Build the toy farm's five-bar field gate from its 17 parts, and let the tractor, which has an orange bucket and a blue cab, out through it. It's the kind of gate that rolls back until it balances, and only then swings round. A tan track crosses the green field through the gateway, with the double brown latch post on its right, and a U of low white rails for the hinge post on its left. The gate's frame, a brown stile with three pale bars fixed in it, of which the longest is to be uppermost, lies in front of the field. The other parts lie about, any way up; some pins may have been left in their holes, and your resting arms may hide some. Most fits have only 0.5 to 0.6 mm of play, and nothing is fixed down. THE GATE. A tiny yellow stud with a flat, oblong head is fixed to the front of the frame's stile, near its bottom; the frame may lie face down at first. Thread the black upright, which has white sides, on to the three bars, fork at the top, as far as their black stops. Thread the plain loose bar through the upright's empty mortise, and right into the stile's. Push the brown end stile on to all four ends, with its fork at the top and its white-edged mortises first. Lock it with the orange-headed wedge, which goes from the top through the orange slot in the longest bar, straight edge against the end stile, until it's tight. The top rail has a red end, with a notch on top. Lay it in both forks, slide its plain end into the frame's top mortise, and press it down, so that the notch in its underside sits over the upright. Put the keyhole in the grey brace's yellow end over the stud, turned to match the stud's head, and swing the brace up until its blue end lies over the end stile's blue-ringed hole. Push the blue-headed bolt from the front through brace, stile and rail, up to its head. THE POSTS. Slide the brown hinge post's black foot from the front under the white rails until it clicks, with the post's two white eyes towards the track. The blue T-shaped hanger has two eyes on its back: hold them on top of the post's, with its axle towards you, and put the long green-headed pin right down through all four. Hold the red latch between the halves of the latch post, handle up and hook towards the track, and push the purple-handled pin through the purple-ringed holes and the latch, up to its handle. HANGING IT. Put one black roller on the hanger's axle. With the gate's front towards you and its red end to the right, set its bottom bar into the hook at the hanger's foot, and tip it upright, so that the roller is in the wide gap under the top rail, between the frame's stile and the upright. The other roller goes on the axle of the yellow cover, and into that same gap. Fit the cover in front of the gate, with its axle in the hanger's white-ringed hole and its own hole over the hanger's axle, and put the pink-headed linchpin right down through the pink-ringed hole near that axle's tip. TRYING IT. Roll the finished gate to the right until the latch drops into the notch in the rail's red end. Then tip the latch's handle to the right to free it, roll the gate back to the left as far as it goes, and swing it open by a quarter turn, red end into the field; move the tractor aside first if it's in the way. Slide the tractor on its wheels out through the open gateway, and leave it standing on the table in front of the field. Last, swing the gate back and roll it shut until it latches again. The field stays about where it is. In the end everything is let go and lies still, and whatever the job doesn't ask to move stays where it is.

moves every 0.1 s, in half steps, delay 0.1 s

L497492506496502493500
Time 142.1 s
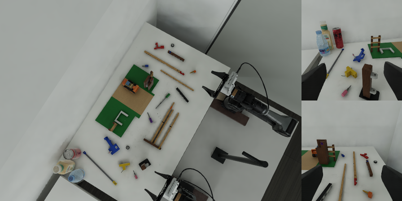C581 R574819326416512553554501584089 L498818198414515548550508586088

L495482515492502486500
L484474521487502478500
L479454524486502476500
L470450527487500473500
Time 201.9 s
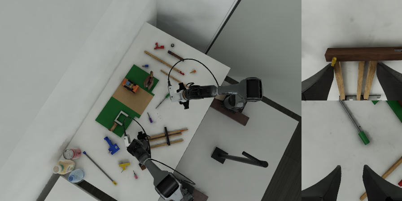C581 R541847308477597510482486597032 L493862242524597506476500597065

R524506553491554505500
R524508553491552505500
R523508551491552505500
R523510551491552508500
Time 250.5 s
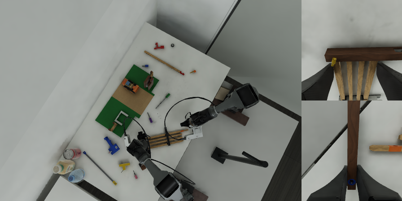C581 R559858273500600500402500478011 L493862242525597506477499597065

R485514490
R482516492
R483516494
R481516495
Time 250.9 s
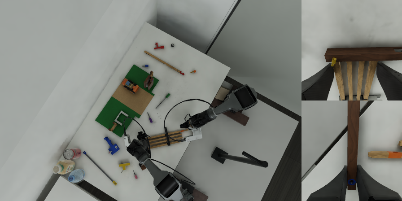C581 R558860272500600501402500478012 L493862242525597506477499597065

R481514495498498504490
R485510495
R488504495
R489502497
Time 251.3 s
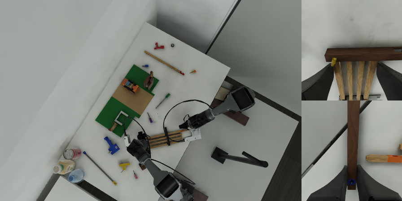C581 R557863271500600501403500477012 L493862242525597506477499597065

R491500496
R491500496
R491500496
R492500498
R495500499
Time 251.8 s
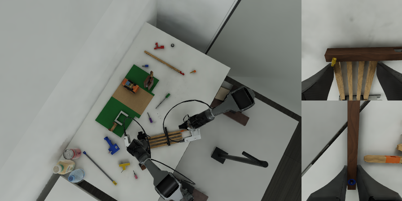C581 R556863271499600500403499477012 L493862242525597506477499597065

hold
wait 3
R496500500
R493500500
R488500500
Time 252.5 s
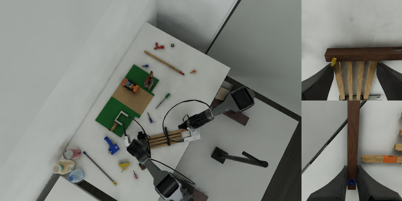C581 R555863270498600500403498477012 L493862242525597506477499597065

R487500498
R487500498
R487500498
R485498497
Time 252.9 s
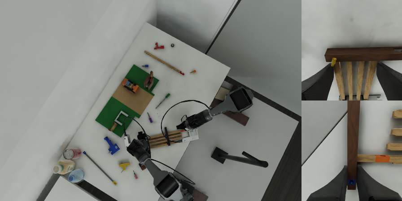C581 R553863270498600500403498477012 L493862242525597506477499597065

R479496496
R473496493
R468496493
R465496493499504505490
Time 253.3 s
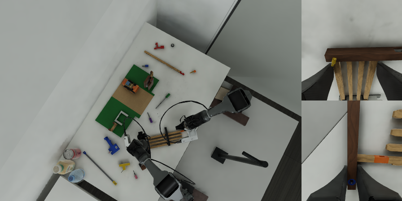C581 R552863270501600501403501475012 L493862242525597507477499597065

R468496493499504505490
R479496496
R482496497
R485496497
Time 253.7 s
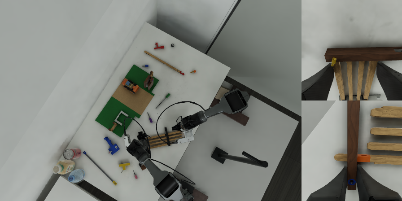C581 R547863268499600499403499477012 L493862242525597506477499597065

R490496499
R498496501
R501496502
R504496502
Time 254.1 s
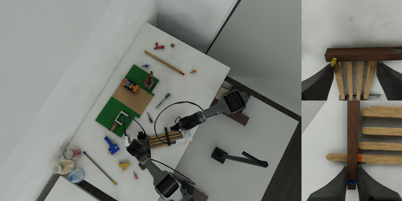C581 R545863268498600499403498477012 L493862242525597506478499597065

R504494502
R504496502
R504496502
R502496503
R501496502
R501496502
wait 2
R503496501502502499490
R504496500503502498490
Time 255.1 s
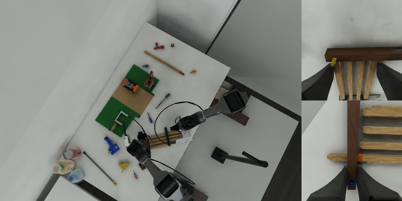C581 R545863268498600500403498477012 L493862242525597507477499597065

R500496500
R494498501
R488498500
R486500496
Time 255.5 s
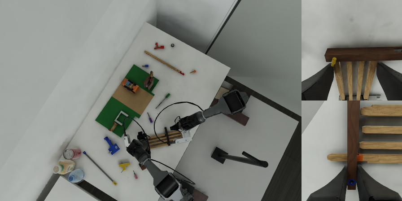C581 R545863269500600501402500479012 L493862242525597507477499597065

R482500497
R478500494
R479500496
R484500496
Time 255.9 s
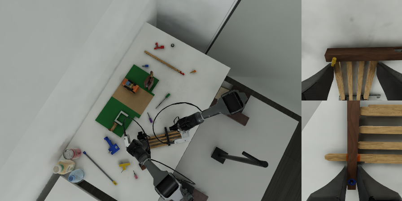C581 R544862268501600502402502478012 L493862242525597507477499597065

R486500496
R486500496
R486500496
R486500496
R486500496
R489500497
